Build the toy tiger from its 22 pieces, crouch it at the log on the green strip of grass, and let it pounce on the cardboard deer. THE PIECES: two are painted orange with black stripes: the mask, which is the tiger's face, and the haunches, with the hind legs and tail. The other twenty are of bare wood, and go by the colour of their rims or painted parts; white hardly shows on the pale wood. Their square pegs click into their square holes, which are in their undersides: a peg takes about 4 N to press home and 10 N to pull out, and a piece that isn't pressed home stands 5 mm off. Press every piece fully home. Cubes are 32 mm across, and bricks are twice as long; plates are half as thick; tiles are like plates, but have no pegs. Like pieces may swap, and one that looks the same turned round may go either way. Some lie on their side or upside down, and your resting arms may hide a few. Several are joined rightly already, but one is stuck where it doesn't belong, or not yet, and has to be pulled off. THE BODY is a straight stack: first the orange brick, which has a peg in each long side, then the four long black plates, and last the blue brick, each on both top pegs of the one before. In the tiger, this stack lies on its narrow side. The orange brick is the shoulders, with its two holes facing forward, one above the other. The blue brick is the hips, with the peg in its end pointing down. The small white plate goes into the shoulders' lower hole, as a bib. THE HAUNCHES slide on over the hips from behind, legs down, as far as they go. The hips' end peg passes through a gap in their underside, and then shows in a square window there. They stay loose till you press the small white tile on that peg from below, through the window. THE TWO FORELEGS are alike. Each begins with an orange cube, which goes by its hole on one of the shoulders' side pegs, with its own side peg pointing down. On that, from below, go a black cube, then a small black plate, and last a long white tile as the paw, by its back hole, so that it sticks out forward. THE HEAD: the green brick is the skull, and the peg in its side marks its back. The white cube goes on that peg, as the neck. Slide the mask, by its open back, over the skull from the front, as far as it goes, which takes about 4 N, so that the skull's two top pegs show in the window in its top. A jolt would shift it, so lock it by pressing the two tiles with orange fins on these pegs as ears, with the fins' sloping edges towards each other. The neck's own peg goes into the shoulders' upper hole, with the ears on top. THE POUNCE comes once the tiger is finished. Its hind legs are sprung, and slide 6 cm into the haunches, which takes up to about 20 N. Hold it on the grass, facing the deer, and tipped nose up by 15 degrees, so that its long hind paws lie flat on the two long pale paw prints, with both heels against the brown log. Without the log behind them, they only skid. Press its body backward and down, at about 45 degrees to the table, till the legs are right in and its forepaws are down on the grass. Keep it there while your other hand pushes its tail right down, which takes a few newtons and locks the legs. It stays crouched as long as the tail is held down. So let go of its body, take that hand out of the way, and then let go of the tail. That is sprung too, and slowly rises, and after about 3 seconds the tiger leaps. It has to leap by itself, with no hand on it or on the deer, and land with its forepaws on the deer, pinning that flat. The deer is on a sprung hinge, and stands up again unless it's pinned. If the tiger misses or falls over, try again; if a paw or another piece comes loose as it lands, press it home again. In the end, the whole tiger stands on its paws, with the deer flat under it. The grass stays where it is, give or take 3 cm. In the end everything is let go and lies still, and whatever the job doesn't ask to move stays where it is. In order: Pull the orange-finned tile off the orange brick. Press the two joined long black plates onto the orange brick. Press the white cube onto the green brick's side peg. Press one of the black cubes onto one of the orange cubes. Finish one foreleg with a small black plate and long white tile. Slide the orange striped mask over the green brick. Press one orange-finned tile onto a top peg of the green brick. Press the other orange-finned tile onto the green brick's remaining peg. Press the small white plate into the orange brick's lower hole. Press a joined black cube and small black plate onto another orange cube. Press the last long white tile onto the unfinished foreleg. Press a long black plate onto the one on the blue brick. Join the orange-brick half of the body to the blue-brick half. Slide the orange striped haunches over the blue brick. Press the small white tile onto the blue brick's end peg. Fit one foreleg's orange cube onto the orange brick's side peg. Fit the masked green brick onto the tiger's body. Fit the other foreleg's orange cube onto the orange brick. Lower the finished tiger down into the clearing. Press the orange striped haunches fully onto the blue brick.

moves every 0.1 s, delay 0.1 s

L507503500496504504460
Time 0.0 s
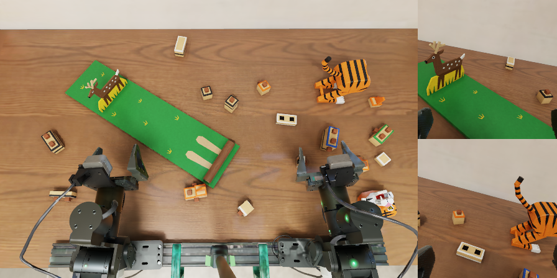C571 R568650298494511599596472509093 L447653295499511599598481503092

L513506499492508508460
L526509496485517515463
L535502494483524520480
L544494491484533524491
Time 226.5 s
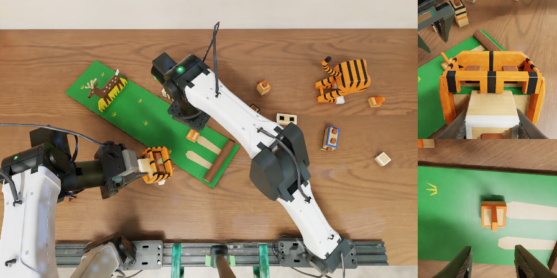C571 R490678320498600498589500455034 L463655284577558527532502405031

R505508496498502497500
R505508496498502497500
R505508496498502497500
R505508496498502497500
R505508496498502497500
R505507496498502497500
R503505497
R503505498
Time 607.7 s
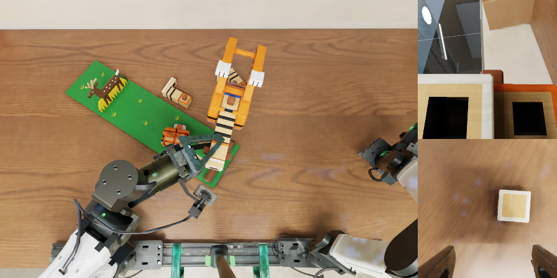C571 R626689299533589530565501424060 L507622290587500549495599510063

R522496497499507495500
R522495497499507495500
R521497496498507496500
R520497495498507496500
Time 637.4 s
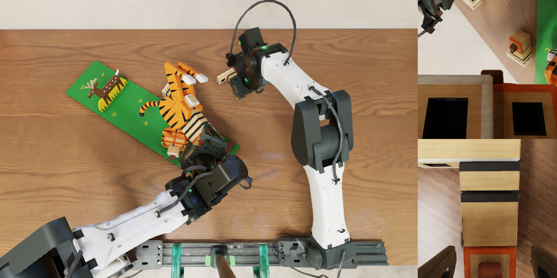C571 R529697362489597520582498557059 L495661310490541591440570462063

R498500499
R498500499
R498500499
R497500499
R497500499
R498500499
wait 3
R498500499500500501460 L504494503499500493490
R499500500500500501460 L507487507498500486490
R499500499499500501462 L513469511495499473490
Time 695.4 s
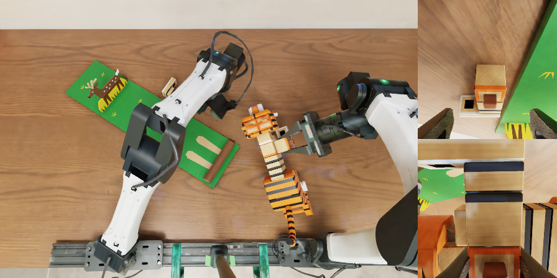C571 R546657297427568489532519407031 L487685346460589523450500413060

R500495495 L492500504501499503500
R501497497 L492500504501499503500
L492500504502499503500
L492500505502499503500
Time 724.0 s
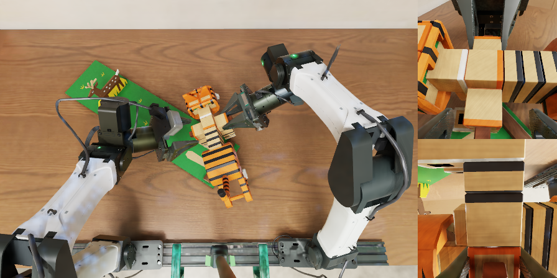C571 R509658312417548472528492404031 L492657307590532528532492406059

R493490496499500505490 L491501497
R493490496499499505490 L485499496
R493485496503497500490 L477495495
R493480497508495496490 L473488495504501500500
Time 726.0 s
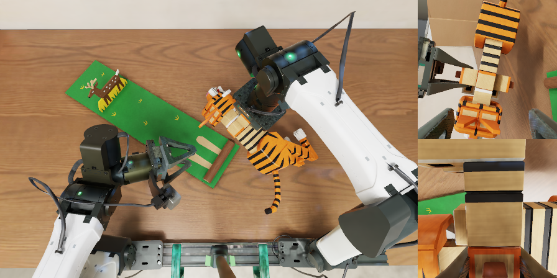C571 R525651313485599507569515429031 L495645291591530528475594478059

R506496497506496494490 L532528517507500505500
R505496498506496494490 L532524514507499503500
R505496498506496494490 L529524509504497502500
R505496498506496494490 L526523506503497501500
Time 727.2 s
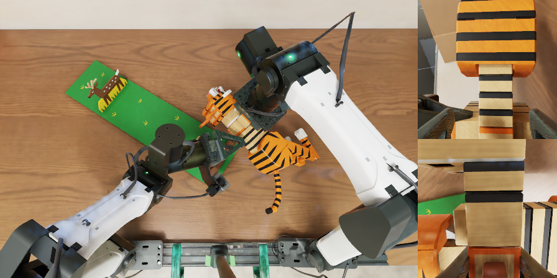C571 R525651313486599507569515430031 L520654299592526529473596500059

R504496497505496495490 L500502504498497500500
R504496497505496495490 L500503504498497500500
R505496497505496494490 L500503504498498500500
R505496497505496494490 L500504503498498501500
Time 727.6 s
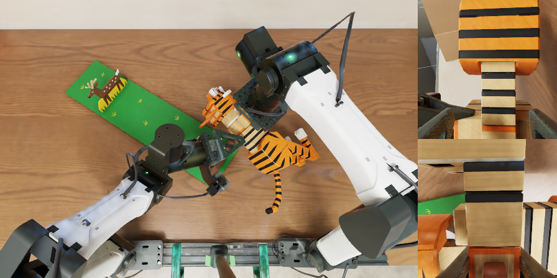C571 R525651313486599507569515430031 L520653299592525530474597500059

R504496498505496495490 L500503503498498501500
R505496498505496495490 L500503503498498501500
R505496497505496495490 L500503503498498501500
R504496497505496495490 L500502503
R504496497505496495490 L500502503
R504496497505496495490 L500502503
R504496498505496495490 L501502503
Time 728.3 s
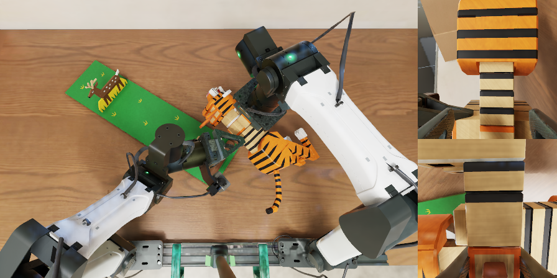C571 R525651313486599507570515430031 L520654299592525530474596499059

R505496497505496495490 L500502504
R505496498505496495490 L500502503
R505496497505497495490 L500502503
R504496497505497495490 L500502503
R505496497505497495490 L500502503
R505496497505497495490 L500502503
R505496497505497495490 L501502503
R504496497505497495490 L501502502
R505496497505497495490 L500502501
R504496499505497495490
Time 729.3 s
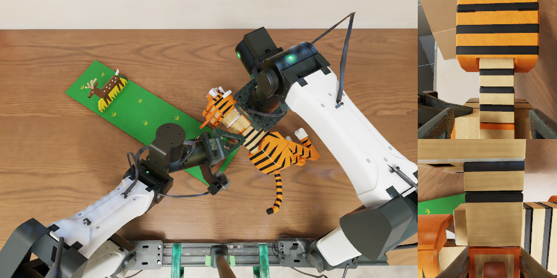C571 R525650313486599508570515430031 L520654300592526531473596499059

R504498499504497495490
R504499499504497495490
R504498499504497495490
R504498499504497495490
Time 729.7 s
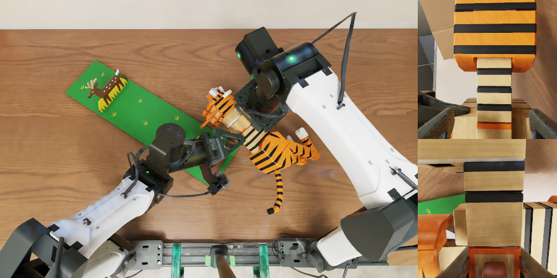C571 R525650313486599509570516431031 L520654300592526531473596499059

R503498499504497496490
R503498499504497496490
R503498499503497496490
R503498499503497496490
R503498499504498496490 L508503502498500501500
R503498499504498496490 L515506503496500502500
R503498499503498496490 L521507505496500502500
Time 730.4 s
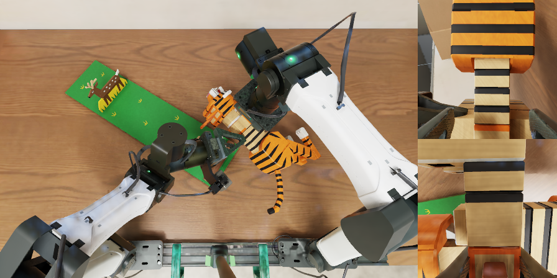C571 R526650313487599509571516431031 L521655300591527530472596497059

R503498499503498496490 L521506506
R503498499504498496490 L518505506
R503498499504498496490 L514503506
R503498499503498496490 L508500505
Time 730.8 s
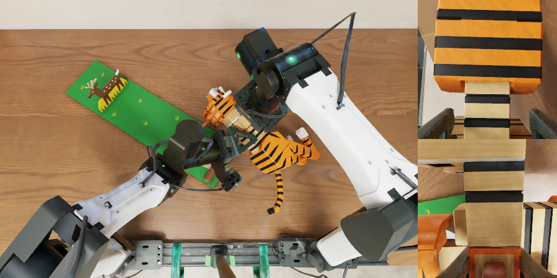C571 R526650313487599509571516431031 L528658301591531528470595493059

R503497499503498496490 L504498503
R503497499504498496490 L502497501
R503497499504498496490 L502497500
R503497499504498496490 L502497501
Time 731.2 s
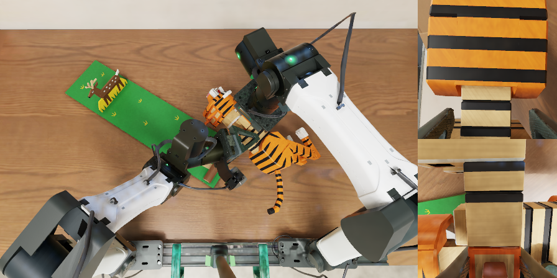C571 R526650313487599509571516431031 L529658302590531529470595493059

R503497499503498496490 L501497500
R503498499503498496490 L501497500
R503498499503498497490 L501497500
R504498500503498497490 L501497500
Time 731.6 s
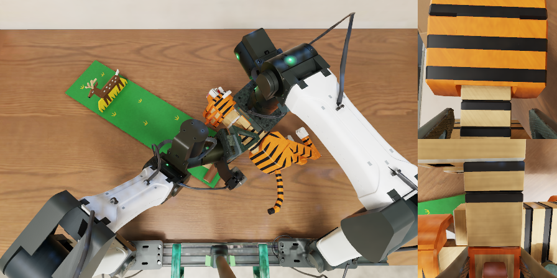C571 R525650313487599509571515431031 L529659302590531529470595493059

R503498499503498497490 L501497500
R503498500503498497490 L501497500
R503499500502498497490 L501497500
R503499500502498497490 L501498500
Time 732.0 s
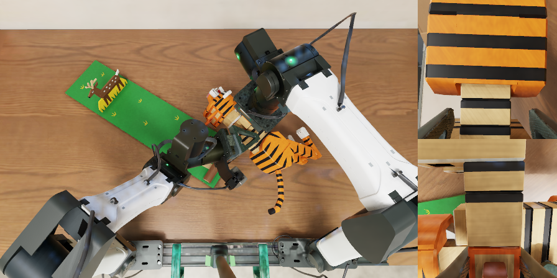C571 R526650313488599510571516431031 L529658302591530530471595493059

R503499500502498497490
R503499500502498497490
R503499500502498497490 L501499499500501501460
R502499500502499497490 L501499499500501501460
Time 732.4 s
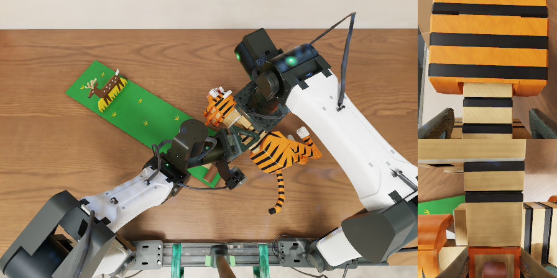C571 R526650313489599510572515432031 L529658302591530530471595493038

L501499499501501500462
L499501499500500500469
L499501499500500501469
L499502499500500501469
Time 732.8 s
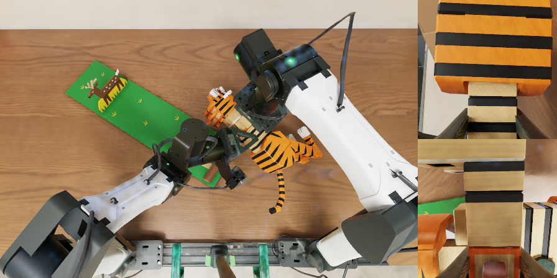C571 R526650313490599511572515432031 L530657302591530529471595494032

L499501499
L499502499
L499501499
L499501499
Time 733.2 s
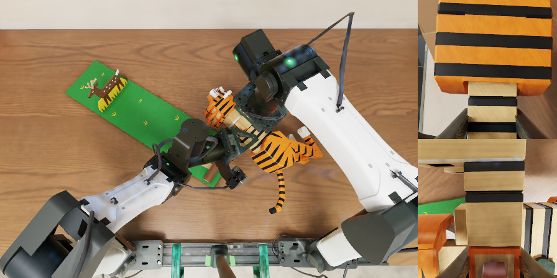C571 R526650313490599512572515433031 L530657302591530529471595494032

L499501499
L499501499
L499502499
L498502499
L498502499
L498502499
L499502499
L498502499
L499502499
L498502499
L498502499
L498502499
L498502499
L498502499
L499502499
L499501499
L499501499
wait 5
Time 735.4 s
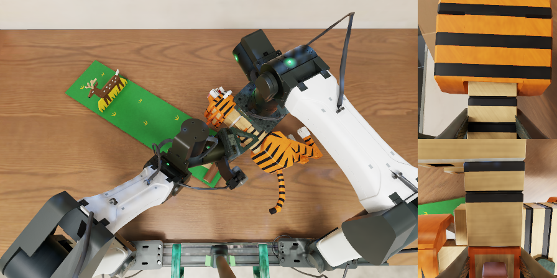C571 R526650313490599511572515433031 L530657302591530529470595494032

hold
R500500500500500500529
R500500500500500500529
R500500500500500500523
R499507501 L503489502504501496490
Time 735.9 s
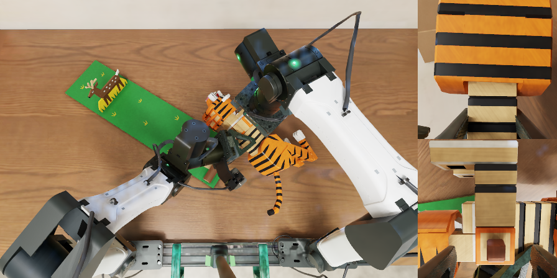C571 R527647313489598514573517434058 L528661302589535529467594490032

R499512502497501499500 L504486502504502495490
R499512502497501499500 L503490501503502497490
R499512502496501499500 L502492500502502498490
R499512502496501499500 L502492500502502498490
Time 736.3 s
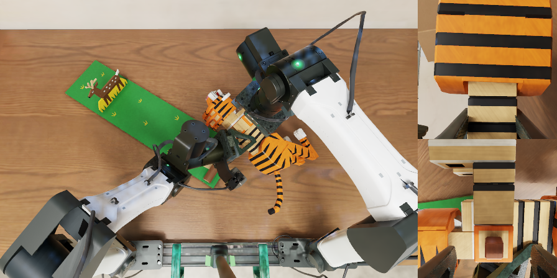C571 R527646312489598515573518434059 L529660302590533530468594492032

R500501500497501499500 L502492500502502498490
R501490499497501499500 L502492500502502498490
R506477491 L504491511499500498490
R511469486 L505491523496498498490
R518477476500503501500 L508487545490494497490
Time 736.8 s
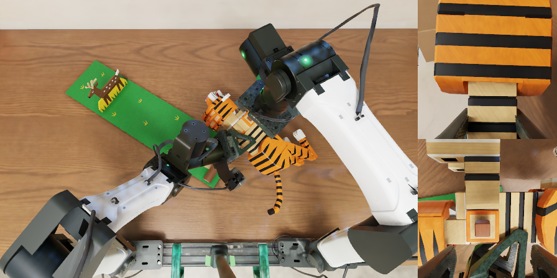C571 R529641308491599511573515434059 L529662302589535529466594489032

R521485473501504501500 L509478565488491495490
R521498472499504500500 L505472582486487493490
R521511473495504498500 L501472587485486492490
R517517482494505498500 L493472585481484491490
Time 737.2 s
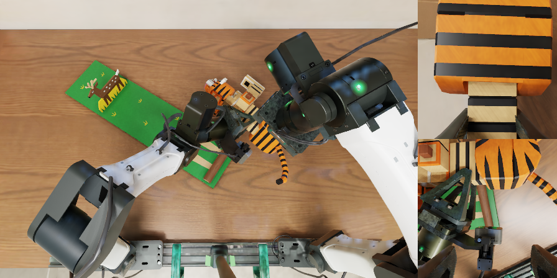C571 R536632296488598517573521435059 L529664325583544534468588464032

R514517488494505498500 L487470582479483491490
R508515495494505498500 L480449563479482490490
R504514501494504498500 L475430547480482489490
R503514503494504498500 L473410524483482489490
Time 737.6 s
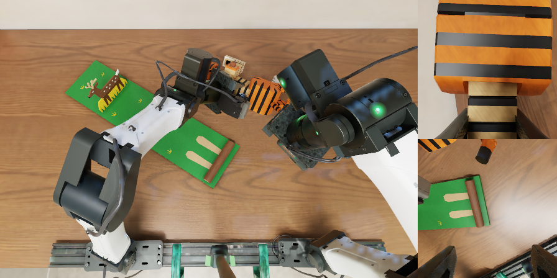C571 R539632292488598517573520434059 L521661344575556536479571433031

R503514503494504498500 L471399512486481489490
R503514503494504498500 L468392496489481489490
R503514503494504498500 L465383488493480488490
R503514503494504498500 L463382479494479488490
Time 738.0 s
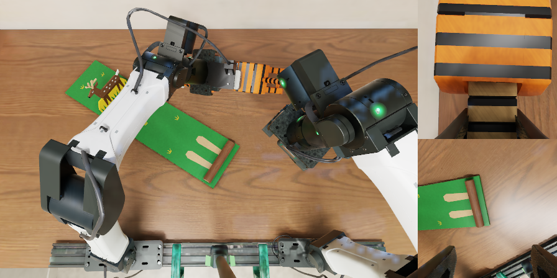C571 R539633292488598517573520434059 L511647344568565535494552415031

R502514503494504498500 L461388472493478489490
R501512503495503499500 L473429486488473489490
R500510503496502499500 L485468504484469489490
R499509503496502499500 L500513522481469491490
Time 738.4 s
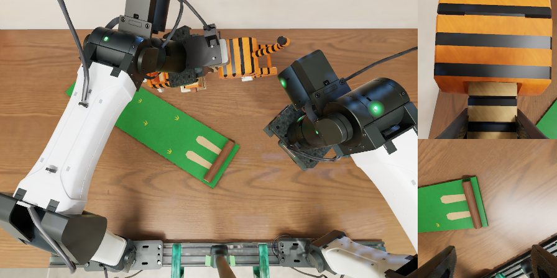C571 R540634292489598515572518433059 L500624337561567542522536409031

R498508503496502499500 L509542531479470492490
R498508503496502499500 L516560535480472493490
R498508503496502499500 L519572527478474494490
R498508504497502499500 L517573518479475495490
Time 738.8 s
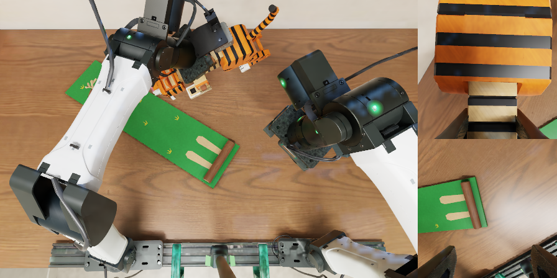C571 R540634292489598515572518433059 L503641347552573545549517415031

R498508504497502499500 L515567515482475496490
R499506503 L510556510487478496490
R499505502 L508548508490481496490
R499504502 L504540504493487497490
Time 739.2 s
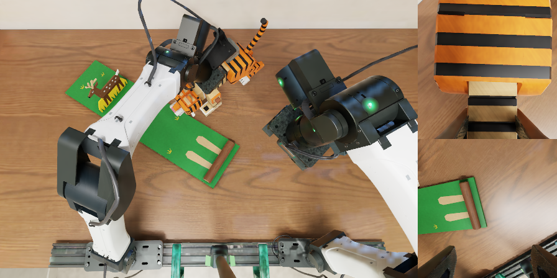C571 R540635292490599514571517432059 L507662351545578543565505424031

R499505502 L502535502496492498490
R499504502 L501526500498496498490
R499505502 L501520500
R499504502 L503510499
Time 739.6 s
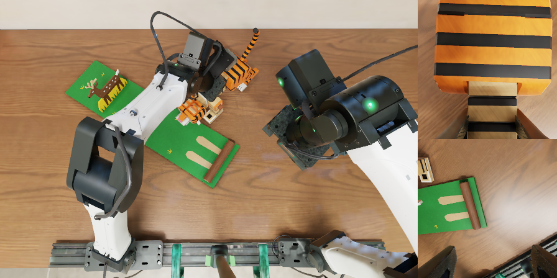C571 R540635292490599514571517432059 L508674351542579544572501430031

R499505502 L502505499
R499505502 L502505499
R499505502 L502505498
R499504502 L502505498
R499505502 L502505498
R499504502 L502505498
R499504502 L502505498
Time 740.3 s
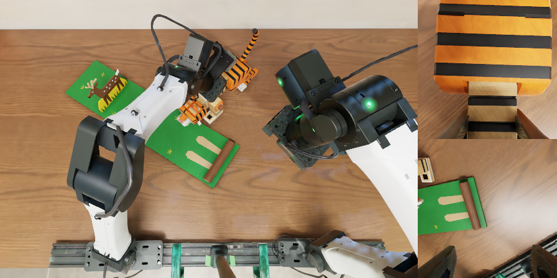C571 R540635292490599514571517432059 L508674352542579545572501431031

R499504502 L502505498
R499504502 L502505498
R499504502 L501505498
R499504502 L501505498
R499503501 L501505498
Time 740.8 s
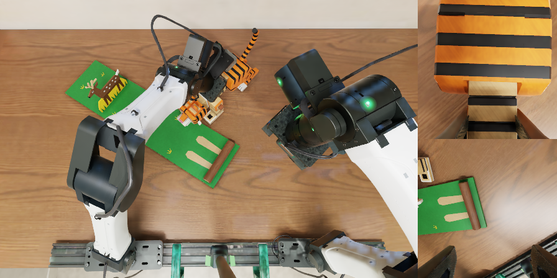C571 R540635293490599513571516431059 L508674352543579545572501431031

L501505498
L502505498
L501504498
L502504498
L501504498
L501504498
L502504498
L501504498
L501504498
L501504498
L501504498
L501504498
R510499501501500500500 L501494498
R519499502502501499500 L502483498
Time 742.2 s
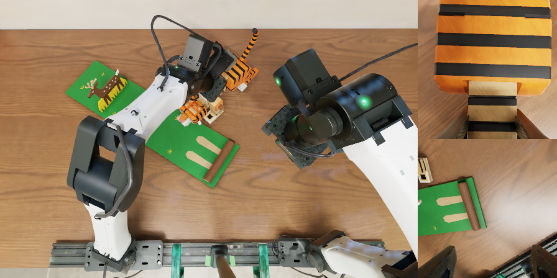C571 R540636293491599512570515431059 L508674352543578545572501431031

R537497502505502498500 L495463499499498500490
R549492499509501497500 L489443503500497500490
R557489494511501495500 L470428509504493499490
R558489490511499493500 L452419512507488497490
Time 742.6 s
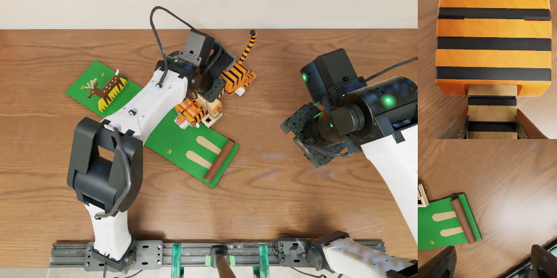C571 R552637294493599515565516426059 L506672348539584537573497431031

R552493488509498491500 L437409515511484496490
R547496487508498491500 L429397516515482496490
R538496487507497491500 L430394510517482497490
R533496486505497492500 L433399501516483498490
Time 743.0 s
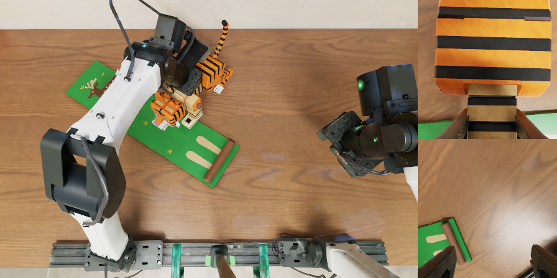C571 R569637291500597523563518424059 L487661347532587537582494443031

R524496489504497493500 L433406491514483499490
R519497491504498494500 L432412486513483500490
R506498496503490495487 L433415479513482501490
R495500499503483496487 L435416474514482501490
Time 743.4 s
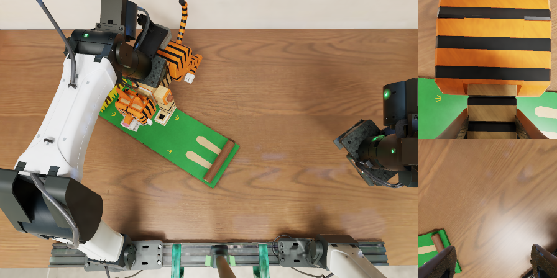C571 R576637288505596526564517425056 L467645342525587542591494458031

R481503503504469496494 L441420469514483501490
R470507504504458496500 L446424467514484502490
R460508502505448496500 L454431467513485503490
R456509500506443496500 L460438467512486503490
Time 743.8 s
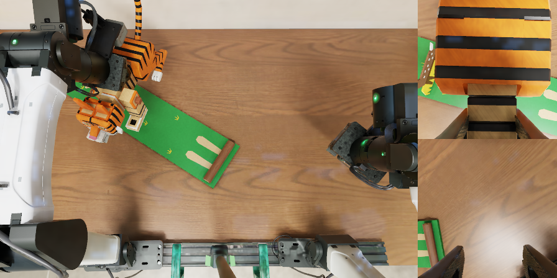C571 R571640290501596529582516446046 L450631331517587547597495475031

R453508497507441496500 L467445470512488503490
R452508494508439496500 L471449472511489503490
R452507491510439496500 L478454477511491503490
R452507489511439497500 L482457481511493504490
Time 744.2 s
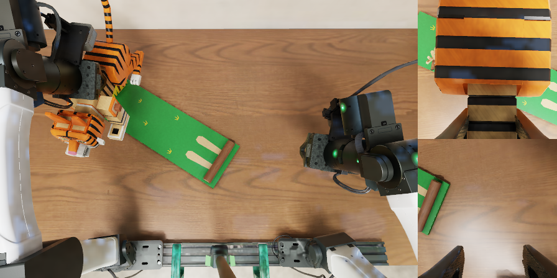C571 R557644292487594531599513500046 L441624322511587549599496485031

R454506486512441497500 L490467489509501506490
R456506483513443498500 L497476494507508508490
R461504482513448499500 L506488501504521511490
R465502482513453500500 L514498505502531514490
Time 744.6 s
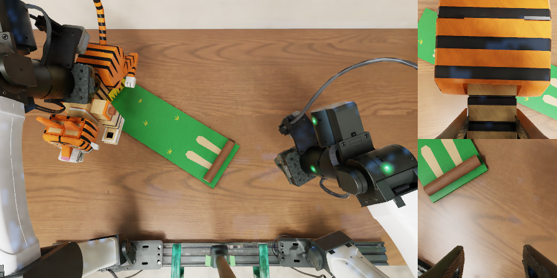C571 R541649289472592529580506560046 L440623319510587548598499482031

R470505486511462501500 L522510509499542516490
R473509489509469501500 L528517510498549516490
R479511493505479501500 L530518508499553515490
R484511495503487501500 L531516507501555513490
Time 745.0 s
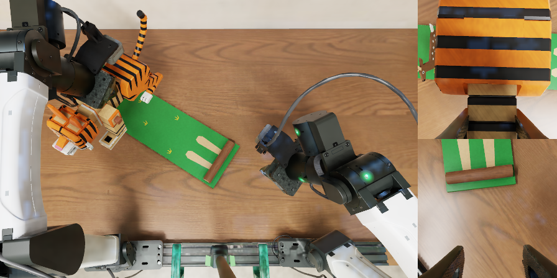C571 R534652287464589527559500581046 L447633322516593534585505447031

R489507496501492502500 L532515504501556510490
R493503495500495502500 L532516501501557508490
R494499496500496502500 L532516500501557506490
R494497496500496502500 L532515499502557503490
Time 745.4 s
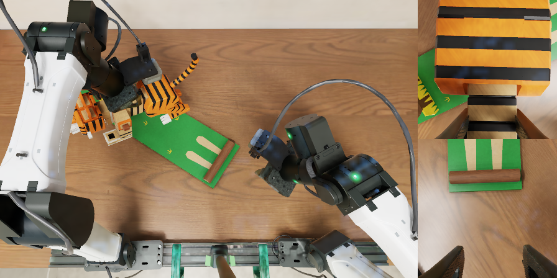C571 R532655287463589526555498584046 L458645323521597514544503410031

R494497496500496502500 L530513498503554501490
R494497496500496502500 L528512497502552499490
R494497496500496502500 L524508496502546497490
R494497496501496502500 L522506495502542496490
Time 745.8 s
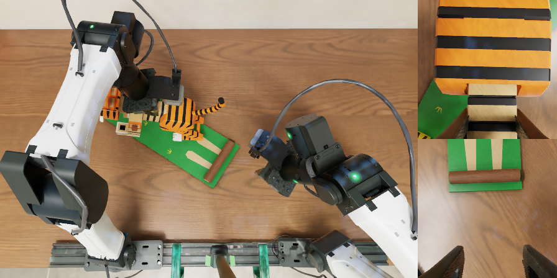C571 R532655287463589526555498584046 L468656321523597496493498400031

R495497497501497502500 L518502497503535495490
R497497498 L516498497503531495490
R498498498 L512495498503524495490
R498498499 L510493499503519496490
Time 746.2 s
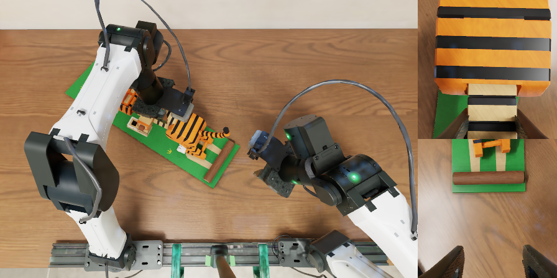C571 R531655286461589525553499585046 L474663319522596484458495410031

R498498499 L506489501504513496490
R499498498 L504487502503508497490
R499498498 L502486502503505497490
R499498498 L502486503503504497490
